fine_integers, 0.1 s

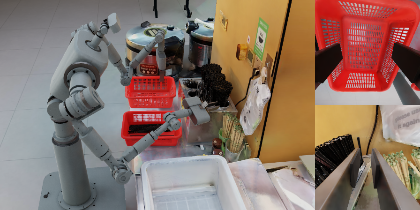R 682 -111 291, 92 38 -11, 30 -86 -41, 18. L 456 412 197, 0 -1 -100, 0 -100 1, 88. Camera 168 -1551 1320, 11 82 -56, 99 -13 0
68210,-11118,29149,-20183,351,-16539,1831,45589,41245,19745,31340,56,-68,8771

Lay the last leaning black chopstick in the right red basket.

72400,-8186,28576,-19855,275,-17370,1759,45587,41245,19742,31338,54,-41,8759
